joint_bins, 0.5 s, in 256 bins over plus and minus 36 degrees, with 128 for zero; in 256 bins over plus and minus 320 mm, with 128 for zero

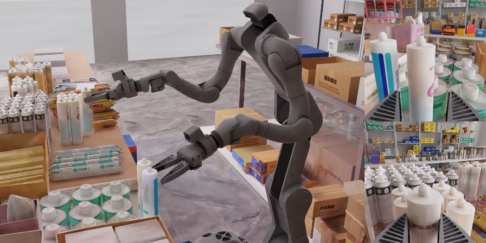R joints -38 -10 -11 -113 26 -43 -44, 749 -282 216, 91 -32 -25, -33 -94 0, 45. L joints 69 12 -20 -128 -22 37 12, 602 469 151, 91 31 -26, 32 -95 0, 70. Base. Camera 916 1750 825, -28 -90 -34, -95 30 0

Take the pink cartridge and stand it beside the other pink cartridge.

128 131 129 127 125 126 130 73 129 128 128 127 127 128 128 151 128 128 128
